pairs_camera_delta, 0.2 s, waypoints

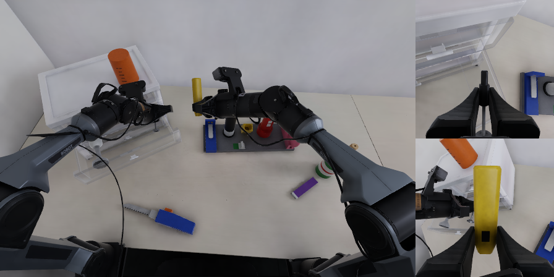R -21 -90 568, -75 -8 65, 65 -18 73, 26. L -177 -74 669, 11 -2 99, 97 -20 -11, 11. Camera 709, 1 -53 -85

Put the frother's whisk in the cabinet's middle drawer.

R: position x=+0 y=+0 z=+0 grip=-26 | L: position x=-14 y=+12 z=+28 rotation rx=-1.7 ry=-3.1 rz=-0.9 grip=-11
